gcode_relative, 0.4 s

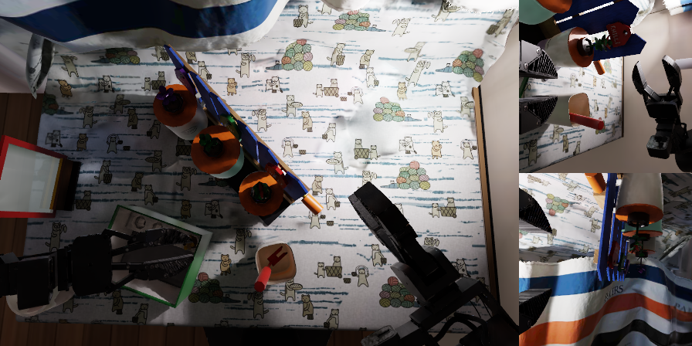R 199 -117 227, 81 58 -11, 4 15 99, 64. L 109 151 171, 12 -91 -40, -99 -11 -4, 20. Camera 157 24 691, 15 2 -99, 2 -100 -1

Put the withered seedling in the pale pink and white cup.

T1 G91 G1 X0.0 Y0.0 Z0.0 A0.0 B0.0 C0.0 S63.5
T2 G91 G1 X-2.2 Y28.2 Z-9.3 A0.7 B1.7 C16.5 S19.0
